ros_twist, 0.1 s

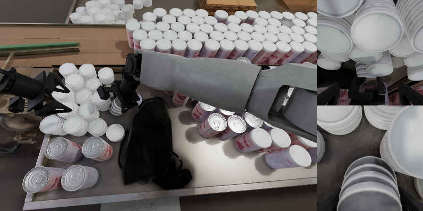R 540 47 23, -21 43 -88, 90 43 0, 65. L 510 202 125, 12 -46 -88, 97 25 0, 76. Camera 259 -60 550, 45 -9 -89, -8 -100 6

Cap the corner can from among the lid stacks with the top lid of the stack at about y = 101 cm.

right_twist: {linear: {x: 0.000, y: 0.000, z: 0.000}, angular: {x: 0.00, y: 0.00, z: 0.00}}
right_gripper: {position: 0.059}
left_twist: {linear: {x: 0.000, y: 0.000, z: 0.000}, angular: {x: 0.00, y: 0.00, z: 0.00}}
left_gripper: {position: 0.077}
